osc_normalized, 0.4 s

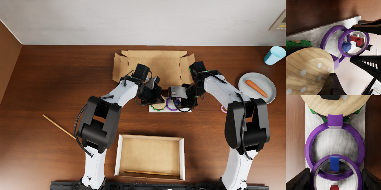R 395 -107 36, -1 39 -92, 100 2 -1, 59. L 388 -21 58, -5 -72 -69, -2 -69 72, 0. Camera 42 55 868, 42 2 -91, 2 -100 -1

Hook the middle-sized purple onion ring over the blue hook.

[0.003, -0.003, 0.000, 0.000, 0.000, 0.000, -0.08, 0.000, 0.000, 0.000, 0.000, 0.000, 0.000, 1.00]
